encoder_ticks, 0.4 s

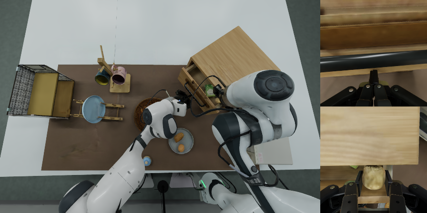R joints 30 4 -18 -94 -11 101 72, 588 -293 319, 12 -20 -97, -83 -56 1, 38. L joints -43 31 -3 -89 -61 165 72, 640 -176 195, 41 -71 -58, -86 -50 0, 0. Camera 465 13 868, 16 -1 -99, -1 -100 1
2395,2092,1840,977,1919,3193,2863,38,1559,2404,2017,1035,1354,3924,2863,0

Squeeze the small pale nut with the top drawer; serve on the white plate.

2391,2092,1838,975,1920,3203,2850,0,1537,2459,2041,1112,1396,3911,2807,0
